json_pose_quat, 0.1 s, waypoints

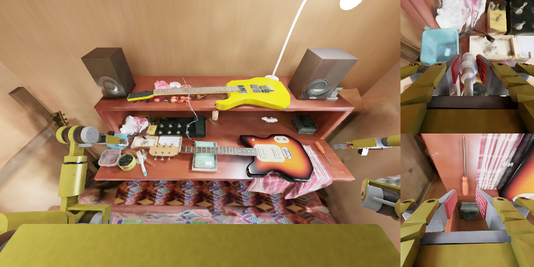R 533 -824 135, 51 0 -86, 0 100 0, 37. L 577 485 118, 55 0 -84, -1 -100 0, 29. Base. Head 0 49. Camera 62 0 786, 66 0 -75, 0 -100 0
{"right": {"position": [0.533, -0.824, 0.135], "rotation": [0.262, 0.002, 0.965, 0.000], "gripper": 0.037}, "left": {"position": [0.577, 0.485, 0.118], "rotation": [0.000, 0.958, -0.003, 0.286], "gripper": 0.029}, "base": [0.000, 0.000, 0.000], "head": [0.000, 0.850]}

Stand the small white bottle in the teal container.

{"right": {"position": [0.532, -0.824, 0.135], "rotation": [0.257, 0.002, 0.966, -0.002], "gripper": 0.038}, "left": {"position": [0.617, 0.531, 0.125], "rotation": [0.003, 0.981, -0.003, 0.195], "gripper": 0.022}, "head": [0.000, 0.846]}
